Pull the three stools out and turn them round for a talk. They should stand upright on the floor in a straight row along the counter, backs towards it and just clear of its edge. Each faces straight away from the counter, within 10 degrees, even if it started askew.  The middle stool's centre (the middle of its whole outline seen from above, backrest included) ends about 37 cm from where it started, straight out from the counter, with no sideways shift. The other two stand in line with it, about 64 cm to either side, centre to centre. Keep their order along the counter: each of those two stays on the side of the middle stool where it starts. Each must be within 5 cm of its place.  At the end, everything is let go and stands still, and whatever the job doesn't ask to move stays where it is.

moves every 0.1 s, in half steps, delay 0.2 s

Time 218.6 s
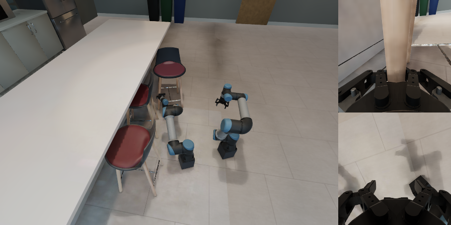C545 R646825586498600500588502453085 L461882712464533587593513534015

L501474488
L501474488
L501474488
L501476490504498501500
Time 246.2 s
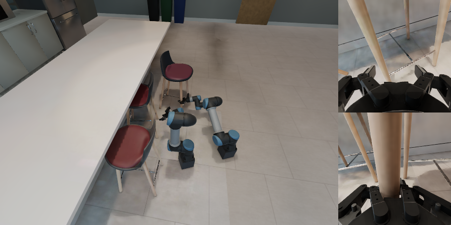C545 R532883679405531510515513598015 L474858579423560522539517590085

R514504533501504498500
R516504533501506498500
R516504533501506498500
R516504533501506496500
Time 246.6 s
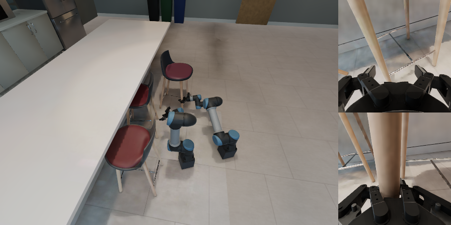C545 R533883684406531512517513598015 L474858579423560522539517590085

R516502533
R516502533501506498500
R516504533
R516504533502506499500
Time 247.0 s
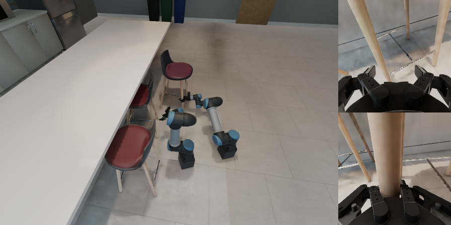C545 R535883689407532514519512597015 L474858579423560522539517590085

R518504534501506496500
R514506524
R513504522
R514502524502504499500
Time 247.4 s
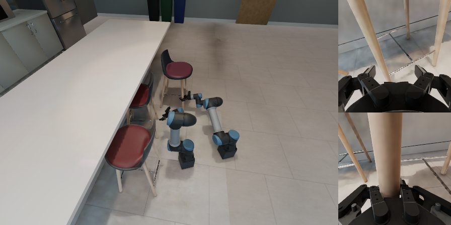C545 R537883694407533517522511597015 L474858579423560522539517590085

R514504524
R512504524501506498500
R513504522
R513504522
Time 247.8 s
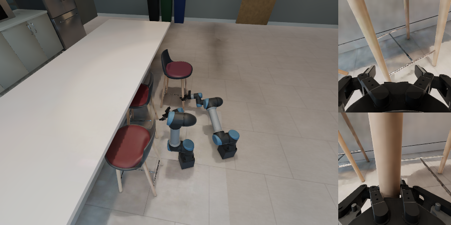C545 R538883697408533519523510597015 L474858579423560522539517590085

R512502518501504498500
R512504518
R512502518
R512500518500504500500
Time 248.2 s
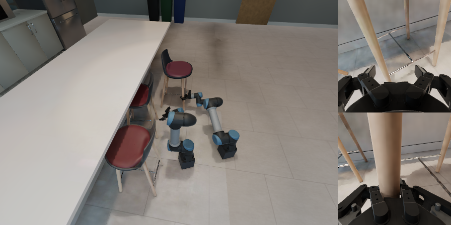C545 R539883699408534520525510596015 L474858579423560522539517590085

R510500517
R509502515501504498500
R509502515
R508500510
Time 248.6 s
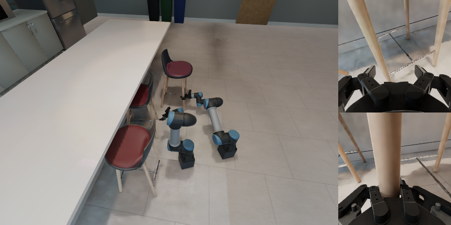C545 R540883701408534521526510596015 L474858579423560522539517590085

R508500510
R508500510500504500500
R509500513
R507500512
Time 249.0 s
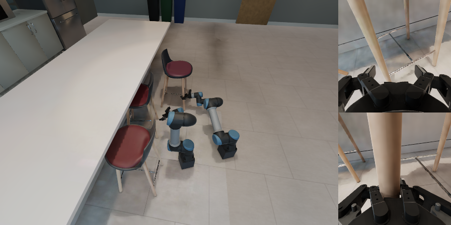C545 R541883702409534522527510596015 L474858579423560522539517590085

R508500510
R508502510502502499500
R508502510
R510502511
